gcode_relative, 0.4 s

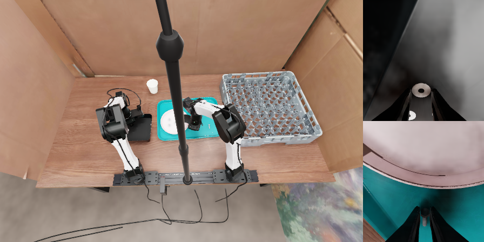R 295 -65 22, -1 -1 -100, 96 -30 -1, 10. L 344 342 18, 0 0 -100, -87 -49 0, 21. Camera -187 10 989, 49 0 -87, -2 -100 -2

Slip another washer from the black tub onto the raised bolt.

T1 G91 G1 X0.8 Y0.1 Z8.7 A-0.1 B0.1 C0.4 S0.0
T2 G91 G1 X0.1 Y0.8 Z10.7 A0.2 B0.2 C0.0 S10.6
